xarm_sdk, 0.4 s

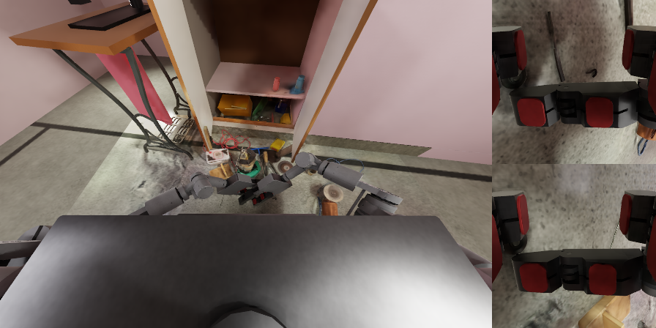R 407 -10 64, -19 64 -74, -14 73 67, 106. L 491 -79 66, 19 -66 -73, 8 -73 68, 106. Base. Camera 139 1 931, 54 0 -84, 0 -100 0
right.set_servo_cartesian([406.8, -10.1, 63.6, 138.1, -3.2, -166.6])
right.set_gripper_position(850)
left.set_servo_cartesian([491.1, -79.0, 66.3, 137.1, -4.9, 11.1])
left.set_gripper_position(850)
base.move(0.0, 0.0, 0.0)

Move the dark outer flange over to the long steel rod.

right.set_servo_cartesian([407.3, -9.9, 74.5, 138.2, -3.2, -166.7])
right.set_gripper_position(848)
left.set_servo_cartesian([491.0, -78.3, 76.8, 137.0, -4.8, 11.2])
